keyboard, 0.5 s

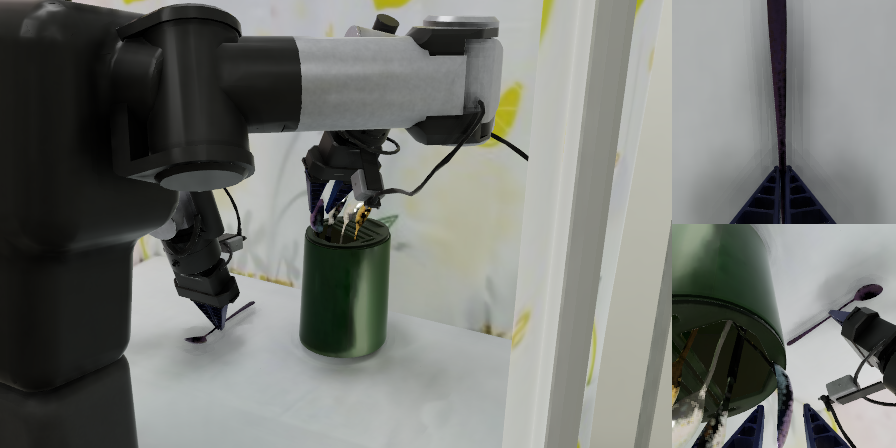R -25 378 1113, -31 91 26, -88 -18 -44, 27. L -210 618 1170, 18 93 33, 88 -1 -47, 5. Camera 634, 0 34 94, 100 0 0

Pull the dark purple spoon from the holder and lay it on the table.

R> a5 f13 w4 L> w1 x5
